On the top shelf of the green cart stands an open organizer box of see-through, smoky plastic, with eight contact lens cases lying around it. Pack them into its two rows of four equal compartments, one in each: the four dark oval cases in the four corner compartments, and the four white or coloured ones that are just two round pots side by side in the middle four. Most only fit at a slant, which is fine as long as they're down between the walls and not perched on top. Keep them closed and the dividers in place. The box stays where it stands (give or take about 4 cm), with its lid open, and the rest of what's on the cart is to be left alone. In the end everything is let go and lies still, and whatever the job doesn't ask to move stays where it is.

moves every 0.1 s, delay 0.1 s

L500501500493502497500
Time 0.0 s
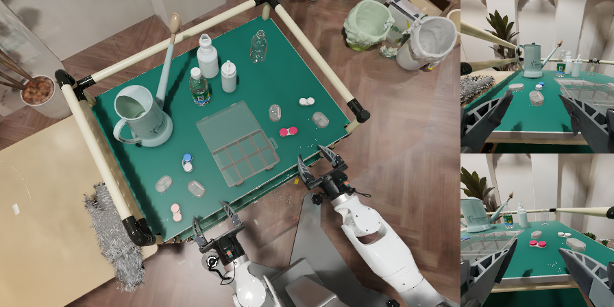C573 R560720319451511586587507549086e633698196 L480718271451512587587497549085e549697147

L500501500486504494500
L499495500480506492486
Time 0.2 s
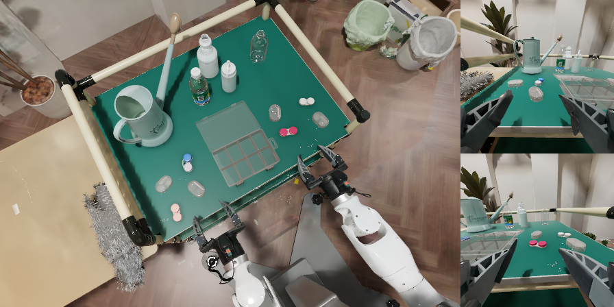C573 R560720319451511586587507549086e633698196 L480720270454522586588498548085e548697146

L498494500475506489486
L494488500474504489476
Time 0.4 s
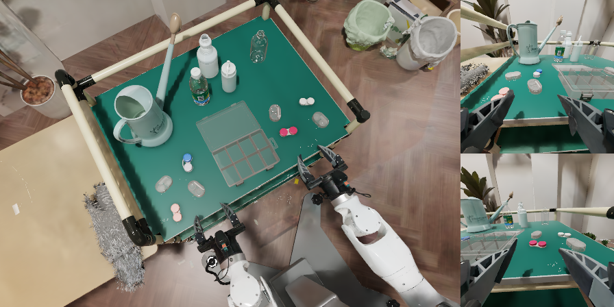C573 R560720319451511586587507549086e633698196 L481722270460541582590499544076e545698148

L491486501474503489483
L470489494481497491476
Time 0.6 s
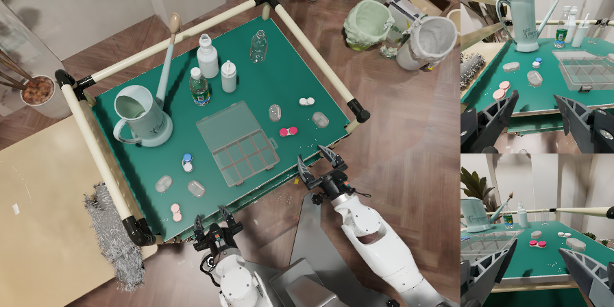C573 R560720319451511586587507549086e633698196 L480721269467560573591499542061e537698153

L472491496491496497484
L457504482486493496491e403463487
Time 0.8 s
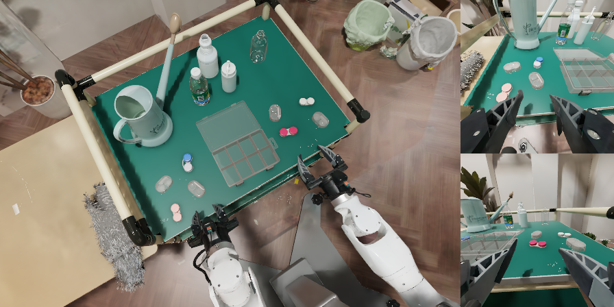C573 R560720319451511586587507549086e633698196 L477718270470566569591497542046e525697155

L445511477489490498500e424465487
L435515474493487501500e446469486
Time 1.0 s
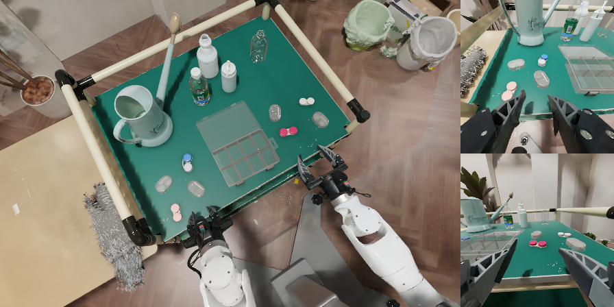C573 R560720319451511586587507549086e633698196 L472719268469570564589497546041e511692152

L454516481498489503500
L482517492501493502500
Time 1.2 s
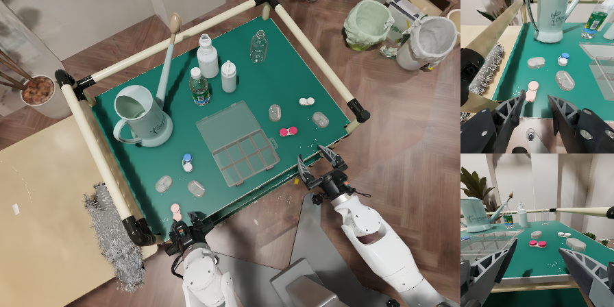C573 R560720319451511586587507549086e633698196 L459721263462572559584500554041e502687150

L496513497501497501500
L500507498e496497497
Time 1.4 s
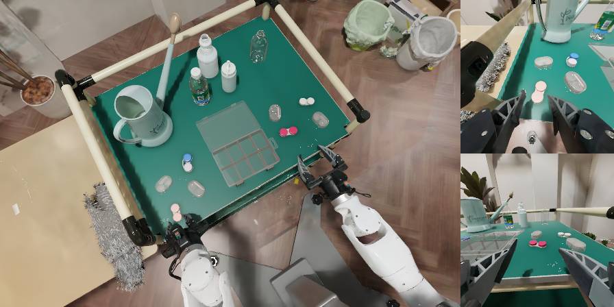C573 R560720319451511586587507549086e633698196 L456724262459570558582500558041e502687149

L501502499e495496498
hold
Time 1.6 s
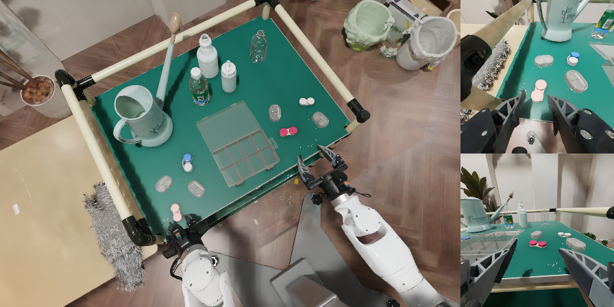C573 R560720319451511586587507549086e633698196 L456725262459570558582500558041e501686148

hold
hold
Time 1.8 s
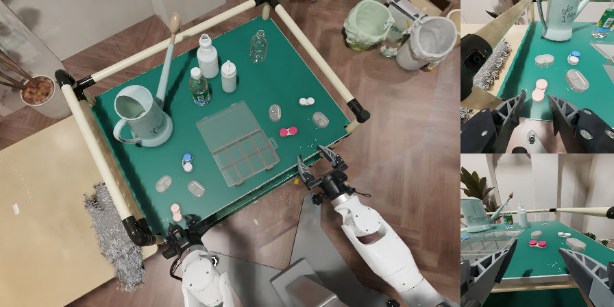C573 R560720319451511586587507549086e633698196 L456725262459571558582500558041e501686148

R500501500493498495500 L497509505
R500501500486496489500 L495519509
R501495500481494484491 L495520507
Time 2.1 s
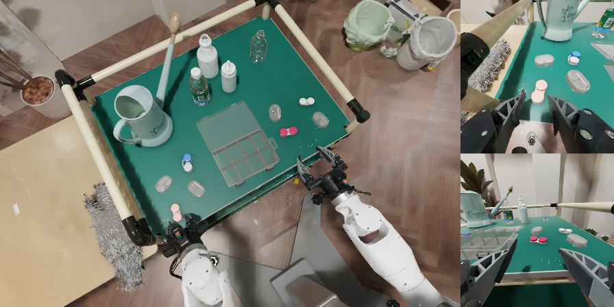C573 R560722319450522584586506550086e634698197 L455727263459570558582500558041e501686149

R500494501477493481491 L496515505
R500489503477493481485 L497509504e493496504
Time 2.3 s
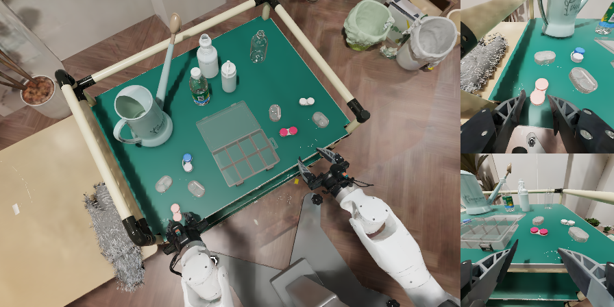C573 R560724317450543576585504553080e635698201 L454731264459570558582500558041e500686151

R504493502476494479489 L499506502e492495502
R498489506487497489494 L498502500
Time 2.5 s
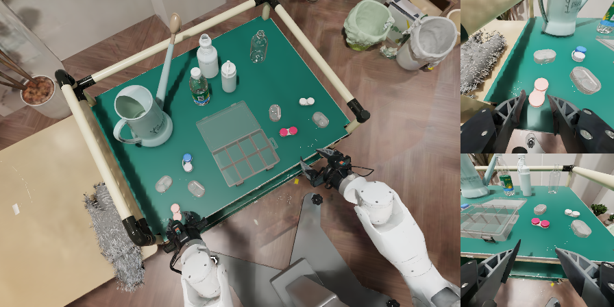C573 R561723317453560565583503556070e635699210 L454733265459570558582500558041e499685151

R502499501481494481490e557453623 L499501500499499500460
R504501500473493474490e539429640 L499500500499499499460
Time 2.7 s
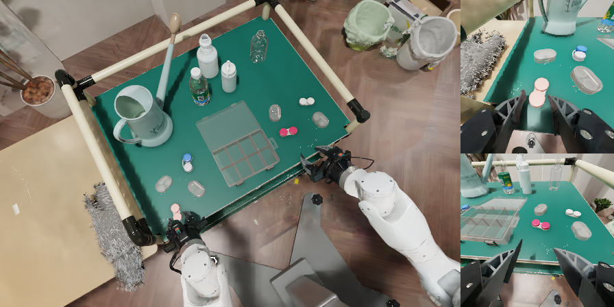C573 R559720318455566560582505557065e641697223 L454733265459570558582500558035e498685151

R522502514470498470494e525414639 L501500500500500499472
R543504529468504466500e511404630 L499500500500500500473
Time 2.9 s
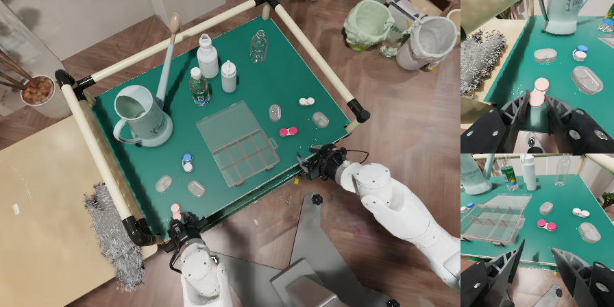C573 R555719318455572552580507559058e645692237 L454733266459571557581500558028e498685152

R568506553481513473500e523416596 L499496499500500500473e494495498
R587504575495522482500e536428563 L500492499e493494498
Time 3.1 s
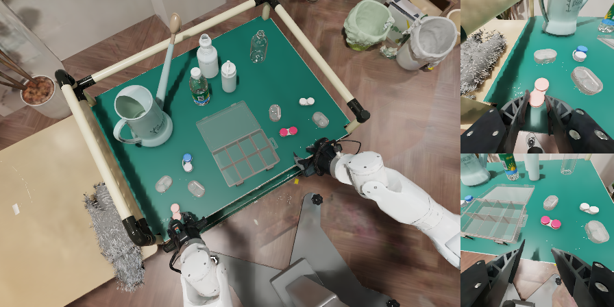C573 R555721319460581543580507560057e648684251 L454733265459571557581500558028e498685152

R584504577510526494500e541452527 L505479506497502500490
R551507552520520505500 L511469512494503499490
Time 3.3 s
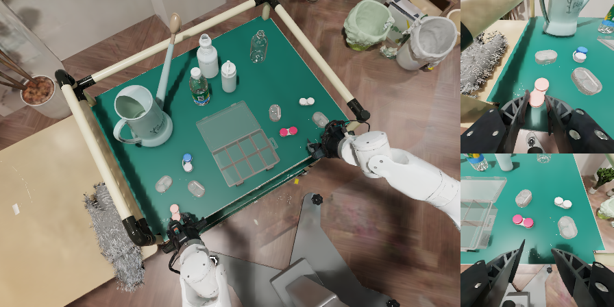C573 R572721335476584549589500545057e654673260 L454731265459572556581501558028e497684152

R510516509513509508500 L524463531493504499490
R507514501508506504500 L535466544492505498490e501501556
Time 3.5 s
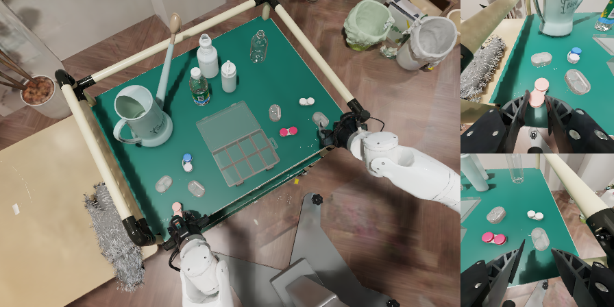C573 R579722343478575563594499534057e660670259 L457726267461576552583504556028e497684157

R501506499504502502500 L545473553492507497490e491488562
R499505496 L542478552490507499490
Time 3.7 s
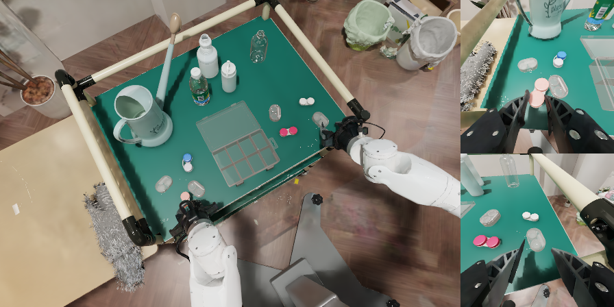C573 R580724344479571568595500530057e661671257 L465720276465580548585505553028e497684169

R499501499 L543485551489507499490
R499501499 L544487553490507498490e501468567
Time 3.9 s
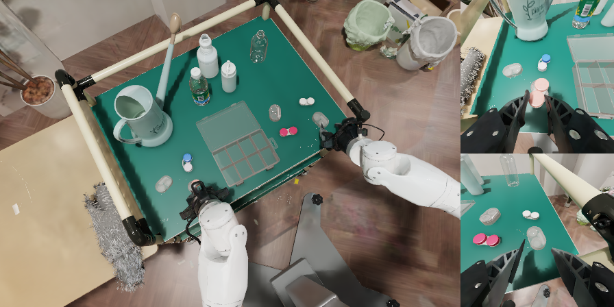C573 R580725343479571568595500530057e661672257 L474717286468584543587508549028e495680181

L543490551489507499490e508463566
L542491551489506500490
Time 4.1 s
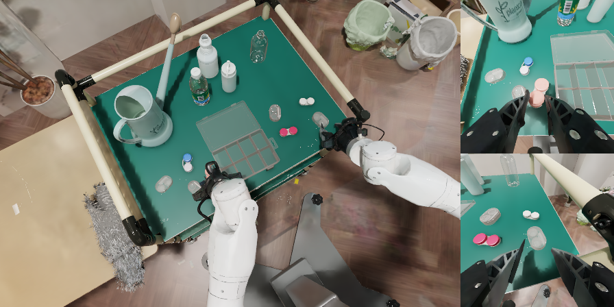C573 R580725343479571567595500530057e661672257 L483716296472588538589510544028e497673195

L540494547490506499490
L537497542491505499490e528450555
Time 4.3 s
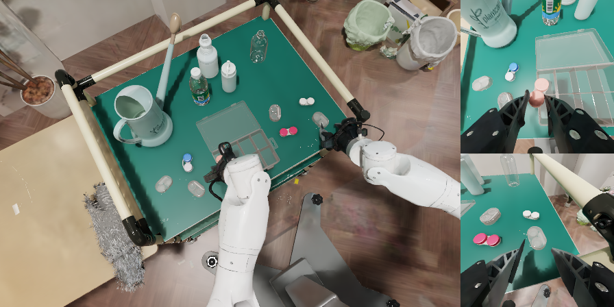C573 R580725343479571567595500530057e661672257 L492715306474591532591512539028e501665208

L522498530493503501490
L513498520495502502490
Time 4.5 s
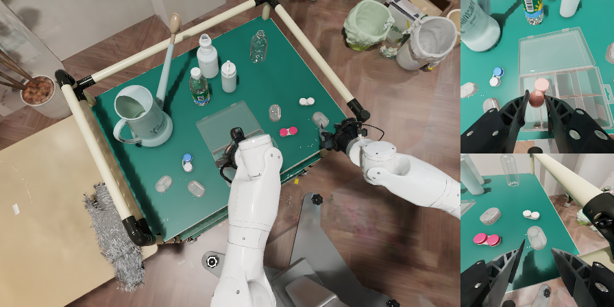C573 R580725343479571567595500530057e661672257 L500715313477593527593513535028e506657217

L506500509
L501499503
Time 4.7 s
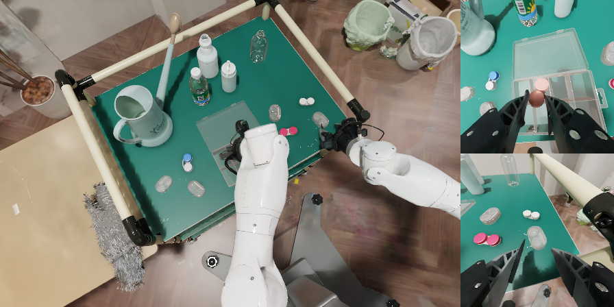C573 R580725343479571567595500530057e661672257 L502716316476594525593515534028e511652222

hold
hold
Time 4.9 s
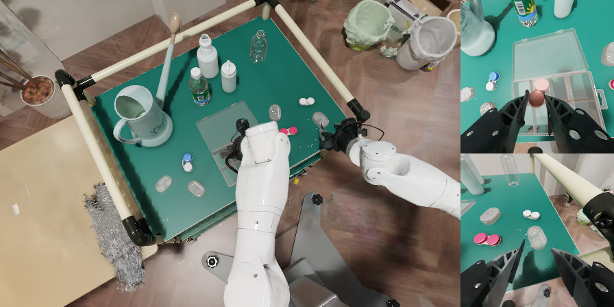C573 R580725343479571567595500530057e661672257 L502716317476594524593515534028e511651223

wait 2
R499509506 L499507499
R497519512 L498516497
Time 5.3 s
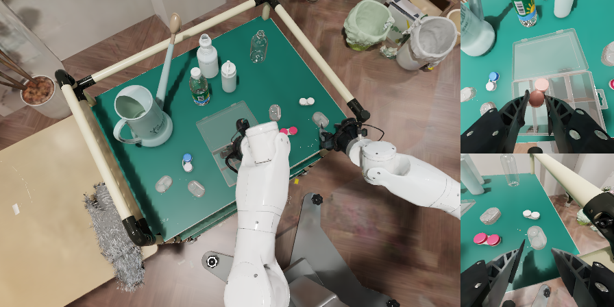C573 R580726343478571567595500531057e660672257 L502716317476594525593515533028e512651223

R498519512 L498521496
R499513510 L498521497
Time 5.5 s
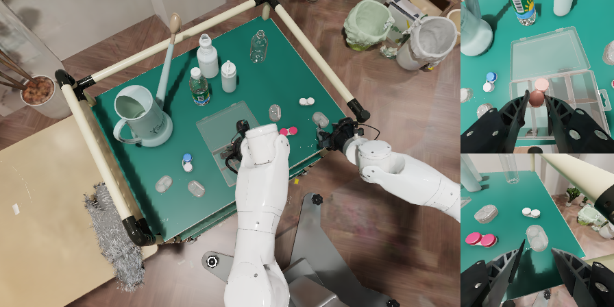C573 R579730346478571567595500531057e658673258 L502719317476594525593515533028e512652223

R499507507 L500514498e498496501
R499503505 L501509498e496494501
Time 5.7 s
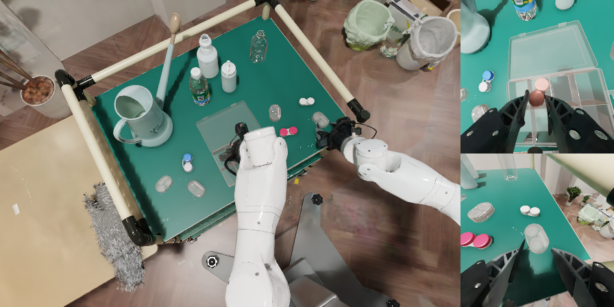C573 R579732347479571567595500531057e657674258 L502723316477594525593515533028e512652223

R499500503500501500460 L495501500500500501514
R500499502500501500460 L497500500500500500511
